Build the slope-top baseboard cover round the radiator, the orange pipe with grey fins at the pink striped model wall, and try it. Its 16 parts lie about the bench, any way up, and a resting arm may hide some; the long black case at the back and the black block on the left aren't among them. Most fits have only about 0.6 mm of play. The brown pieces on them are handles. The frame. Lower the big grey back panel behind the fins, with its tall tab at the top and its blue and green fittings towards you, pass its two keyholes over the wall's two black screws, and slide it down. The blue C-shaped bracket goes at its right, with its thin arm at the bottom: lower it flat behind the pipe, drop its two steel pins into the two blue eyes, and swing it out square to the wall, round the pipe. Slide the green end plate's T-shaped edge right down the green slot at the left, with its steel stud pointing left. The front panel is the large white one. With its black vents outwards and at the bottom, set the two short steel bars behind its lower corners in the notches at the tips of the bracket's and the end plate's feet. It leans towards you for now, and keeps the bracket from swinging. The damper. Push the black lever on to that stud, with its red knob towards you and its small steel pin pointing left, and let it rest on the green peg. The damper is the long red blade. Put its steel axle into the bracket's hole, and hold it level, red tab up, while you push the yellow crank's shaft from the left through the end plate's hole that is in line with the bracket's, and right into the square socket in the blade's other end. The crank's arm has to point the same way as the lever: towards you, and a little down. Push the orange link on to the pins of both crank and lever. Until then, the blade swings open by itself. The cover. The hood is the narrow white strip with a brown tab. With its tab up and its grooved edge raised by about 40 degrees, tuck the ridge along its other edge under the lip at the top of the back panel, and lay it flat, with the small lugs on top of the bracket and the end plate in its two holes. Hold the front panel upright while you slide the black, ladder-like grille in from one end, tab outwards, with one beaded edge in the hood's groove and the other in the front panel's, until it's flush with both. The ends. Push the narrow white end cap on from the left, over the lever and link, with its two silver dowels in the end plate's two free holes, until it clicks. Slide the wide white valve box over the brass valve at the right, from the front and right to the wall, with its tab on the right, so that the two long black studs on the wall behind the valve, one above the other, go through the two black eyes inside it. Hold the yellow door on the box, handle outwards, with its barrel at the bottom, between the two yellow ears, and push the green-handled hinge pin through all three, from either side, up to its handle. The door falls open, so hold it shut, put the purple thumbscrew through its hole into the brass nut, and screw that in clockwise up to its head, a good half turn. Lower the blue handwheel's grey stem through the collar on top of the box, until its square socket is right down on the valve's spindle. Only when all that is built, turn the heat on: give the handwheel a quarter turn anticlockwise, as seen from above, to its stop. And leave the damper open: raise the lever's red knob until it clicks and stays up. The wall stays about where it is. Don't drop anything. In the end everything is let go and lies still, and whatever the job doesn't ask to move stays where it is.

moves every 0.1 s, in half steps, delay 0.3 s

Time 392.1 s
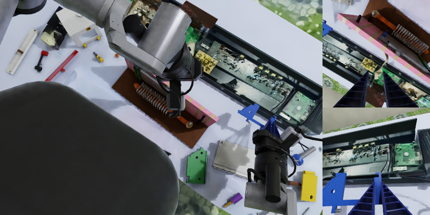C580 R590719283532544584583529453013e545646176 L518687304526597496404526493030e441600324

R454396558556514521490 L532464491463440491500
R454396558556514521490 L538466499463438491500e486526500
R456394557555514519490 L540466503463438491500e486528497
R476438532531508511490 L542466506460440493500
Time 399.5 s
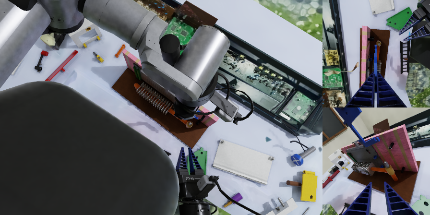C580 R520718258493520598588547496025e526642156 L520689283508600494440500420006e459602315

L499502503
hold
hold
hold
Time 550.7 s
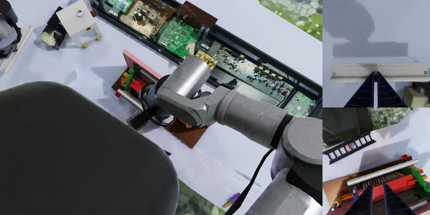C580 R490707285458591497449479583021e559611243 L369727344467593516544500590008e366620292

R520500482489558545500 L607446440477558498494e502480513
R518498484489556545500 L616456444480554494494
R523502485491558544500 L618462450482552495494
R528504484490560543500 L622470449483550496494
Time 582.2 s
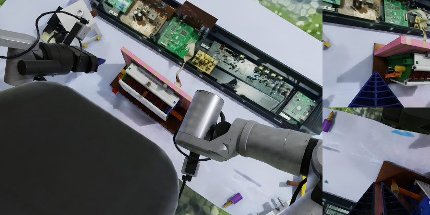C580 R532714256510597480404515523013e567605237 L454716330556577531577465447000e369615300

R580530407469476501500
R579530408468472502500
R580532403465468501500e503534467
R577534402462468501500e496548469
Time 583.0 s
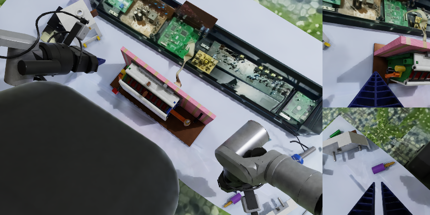C580 R564727217526579445405509469013e571616222 L454716330556577531577465447000e369615300

R527540446487488499500e483550466
R501510476
hold
hold
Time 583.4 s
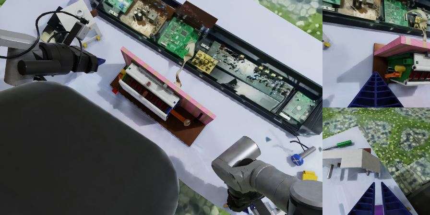C580 R573737201537567436413501450013e566626221 L454716330556577531577465447000e369615300

R506514494502500503500
R513528487
R515526479501500502500
R511520481e495522467
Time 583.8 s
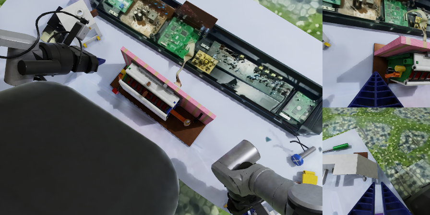C580 R573738201537568437413500450013e565628218 L454716330556577531577465447000e369615300

R510518482e494522466
R507516478
R505510485
R502506492
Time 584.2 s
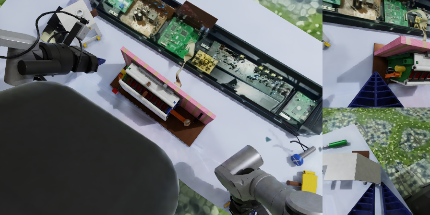C580 R576743198536569437414500450013e564631215 L454716330556577531577465447000e369615300

R501504494500500500486
R501502497500500500486
hold
hold
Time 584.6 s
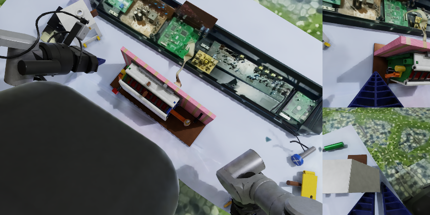C580 R577745196536569437413500450003e564632213 L454716330556577531577465447000e368615300

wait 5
R497470502 L527468475495510484532
R494440506501502502498 L552434452490520466532
R472436552516524502498 L566430440488522460523
R444446594527546504498 L568442436488520463505
R437450615530550506498 L577454431488520463500
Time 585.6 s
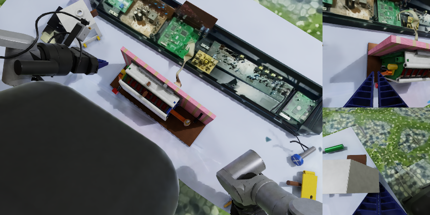C580 R577739196535569437413500451003e567629212 L460710324567570524568454443027e368614299

R440450613529550505498 L578462430489520464500
R439450611528550506498 L577472428490520466500
R441450610527550509498e517454515 L578476425490520466500
R442450612525550510498e513456516 L578482425490520466500
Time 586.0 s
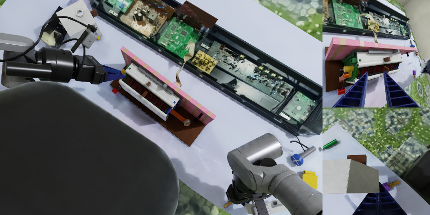C580 R564729216511582443401503486003e573619212 L476699309586550506544433440032e368618297

R445450610523550509498 L579486427490520466500
R439450611521550515498 L581492426488520463500
R439448609521548517498 L580494424489522462500
R442448609520548516498 L579500427493516474500
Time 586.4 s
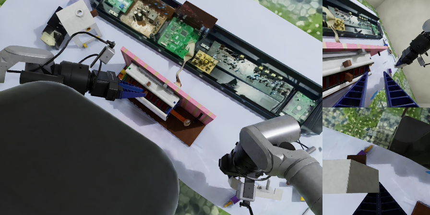C580 R550719238486590460403496525003e575612214 L493694293596526489515420442032e376632294

R441448610518548517498 L578504430496508486500
R438448610517546522498 L545500456498504494500
R438448610515544523498 L511502488
R441452608514544525498 L499504506
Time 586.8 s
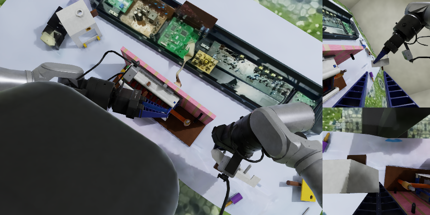C580 R537709261463591482420479557003e576610215 L510693277597505477492416447032e389644291

R437450608513542527498
R465472561505522516498
R491492515502504503498
hold
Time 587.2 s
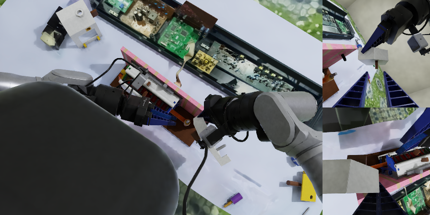C580 R524698284444583506448460576003e575611216 L511693275597504477491415447032e392647289

hold
hold
hold
L518502495
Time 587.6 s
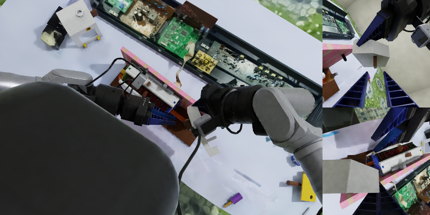C580 R523697286443582508451458576003e574612217 L511693275597504476491416447032e393647290

L537502490
L542502487
L538504489500502500500
L531504492
L524502494
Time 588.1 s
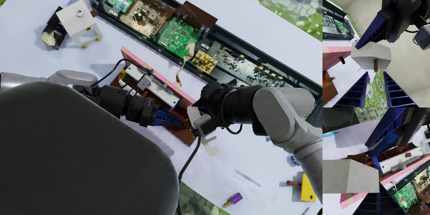C580 R523697286443582508451458576003e574612217 L517694274597504476491416447032e396649290

L514502496
L509500496
L505500497500500500468
L503500498499500498468
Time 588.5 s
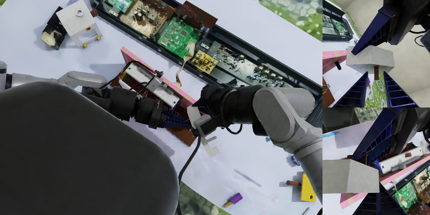C580 R523697286443582508451458576003e574612217 L522694273597504476490416447032e400650290

L502500499499500498482
L500502500500500500494
L500500500500500500494
L500500500500500500493
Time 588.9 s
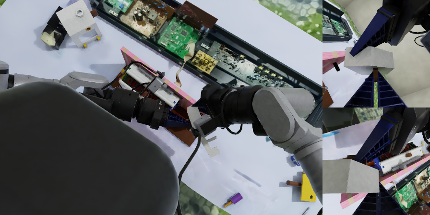C580 R523697286443582508450458576003e574612217 L522694273597504475490416447008e401651289

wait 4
R500498500500500500514
R500498500500500500513
R501500502500500500509
hold
hold
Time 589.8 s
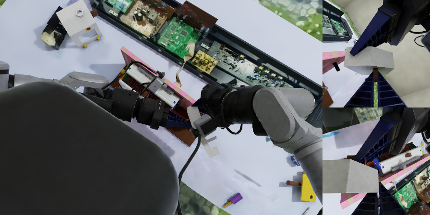C580 R523697286443582508451458576014e574612217 L522694273597504475490416447008e401651289

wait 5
R512482497
R526464495
R532454498
R529454498
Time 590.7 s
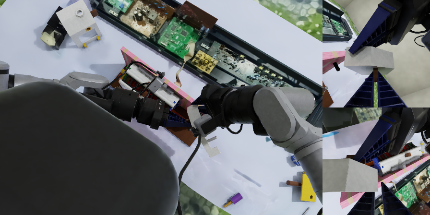C580 R524696286443582508451458576014e575611217 L522694273597504475490416447008e401651289

R518472498
R504490499
R496498498 L451480513520506501493
L402458526540514500493
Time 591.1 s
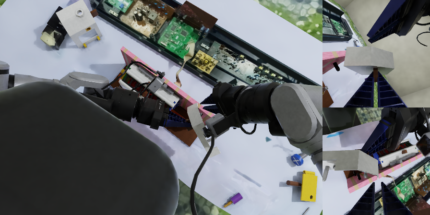C580 R530688285444582509451458576014e576607215 L522694273597504475490416447008e399649291

L385450536548520500493
L391450538547522498493
L389460546546522501493
L390468550544522502493
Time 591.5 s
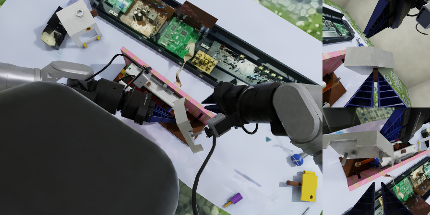C580 R529688285443582508450458576014e577607214 L506689277594512469485430430008e388639297

L392478561545524504493
L392486565544526505493
R449500483511514524500 L396498575545528507493
R397498467521526551500 L399510583544528509493
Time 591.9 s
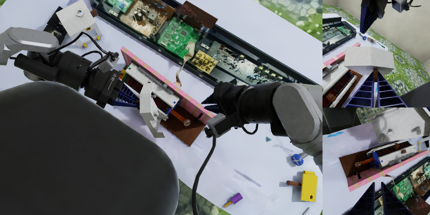C580 R529688285443582508451458576014e577608212 L482683288588526459472457414008e375619304

R373508463517536556500 L409526590544528512493
R373510485515546552500 L415540593542528513493
R371514507508552549500 L431560595541530516493
R377524523501556545500 L445576595538528518493
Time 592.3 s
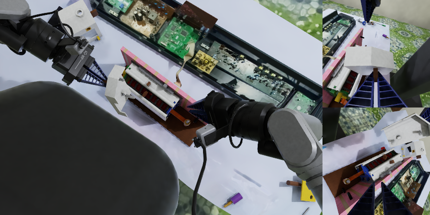C580 R513688282427562529478439576014e575615201 L460685304575545452455483412008e373606308

R394536543493560538500 L475588586525520512493
R407548551487562535500 L489600579514510510493
R433566565480560525500 L522600552506502506493
R457586573471558519500 L550592529
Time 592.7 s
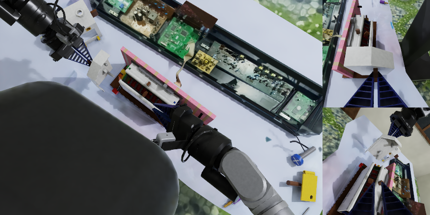C580 R489693288431537562532439572014e566631195 L449700322559565453438499422008e381610313

R481556544483530506500 L535552510
R492516510496506501500 L507514507
R506504501 L497500507
hold
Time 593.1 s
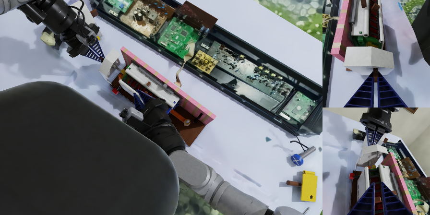C580 R479704301452538579566456561014e557641208 L455718328557567453437500422008e394623315

hold
hold
hold
hold
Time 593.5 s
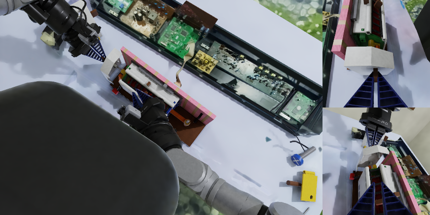C580 R479705301453539579566456561014e556641210 L455718329557568454437500422008e396625315

hold
L503500498
L507502496
L510502493
L508502495
L508502495
L508502495
L510502493
L507502496
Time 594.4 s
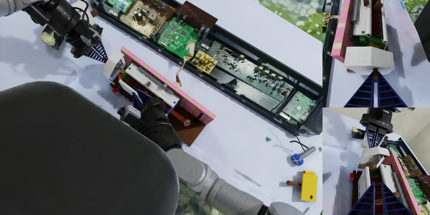C580 R479705301453539579566456561014e556641210 L457718328557568454437500422008e396625315

L508500495
L510500493
L508502495
L506502498
